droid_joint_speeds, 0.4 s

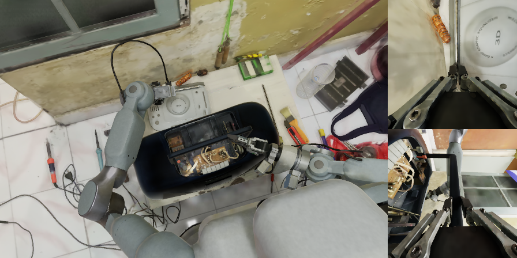R joints -73 15 -20 132 -56 -9 29, 293 -26 307, 58 81 3, -4 0 100, 21. L joints 21 -58 20 -75 27 17 60, 607 137 41, 34 -28 -90, -92 9 -38, 3. Camera 133 140 1192, 24 -7 -97, -27 -96 0

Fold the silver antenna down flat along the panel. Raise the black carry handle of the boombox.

[-0.06, 0.05, -0.05, -0.06, -0.19, -0.10, 0.14, 1.00, 0.00, 0.00, 0.00, 0.00, 0.00, 0.00, 0.00, 0.97]
